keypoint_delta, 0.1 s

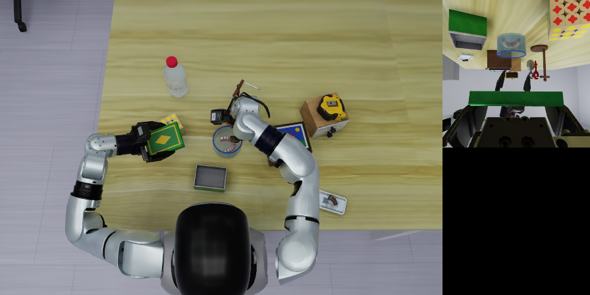R 47 866 388, -16 97 20, -3 20 -98, 74. L -126 830 331, 87 40 29, -31 -2 95, 71. Camera 975, 1 94 35, 100 -2 0

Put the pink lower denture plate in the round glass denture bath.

R547455510490491515447490509 L521512499517513457487512482
